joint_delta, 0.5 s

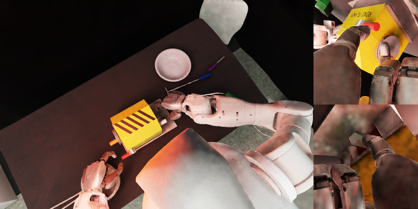R joints 14 -47 48 113 -118 10 -24, 360 -118 45, 3 40 -92, -99 15 3, 32, tips -54 -72 197, -51 -113 198, -28 -77 96, -8 -81 89, 10 -88 81. L joints 40 -89 15 128 -90 -19 -5, 304 153 128, 4 -64 -77, 100 6 0, 27, tips -52 75 195, -51 110 194, -29 79 95, -10 81 92, 9 87 81. Camera 188 45 1038, 22 -17 -96, -61 -79 0

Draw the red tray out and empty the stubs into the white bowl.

R449538546502456506481502t500500500i500500500 L500500500500500500500503t500501500i500499500
